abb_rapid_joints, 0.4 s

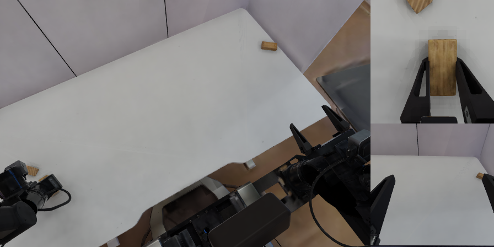R joints 0 1 -2 -1 0 -1, 118 -332 241, 100 -2 4, -2 -100 3, 97. L joints 5 120 -35 -26 1 -3, 367 366 29, 50 7 -87, 13 -99 0, 29. Camera 73 43 754, 33 -19 -92, -49 -87 0
T_ROB_R: MoveAbsJ [-0.1,0.7,-1.8,-0.7,-0.2,-1.3], vmax, fine, tool0;
T_ROB_R: g_MoveTo 96.8;
T_ROB_L: MoveAbsJ [5.0,120.1,-35.4,-26.3,1.3,-2.5], vmax, fine, tool0;
T_ROB_L: g_MoveTo 28.9;

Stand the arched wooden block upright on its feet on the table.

T_ROB_L: MoveAbsJ [-1.4,114.7,-39.3,-16.7,3.2,-5.5], vmax, fine, tool0;
T_ROB_L: g_MoveTo 0.0;
